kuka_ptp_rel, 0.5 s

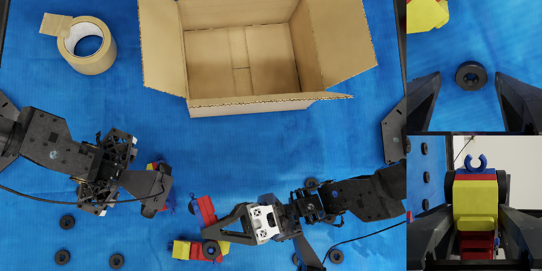R joints 24 19 45 9 -63 -94, -174 -13 132, -28 96 -3, -1 3 100, 31. L joints -14 8 37 0 46 6, -75 172 14, 1 2 -100, -94 34 0, 43. Camera -135 11 681, 21 -2 -98, 1 -100 2

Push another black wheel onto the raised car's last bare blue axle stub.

R: GRIP(20.4)
L: PTP_REL {A1 0.13, A2 -0.48, A3 -0.04, A4 0.36, A5 -0.33, A6 -0.07}
L: GRIP(40.2)
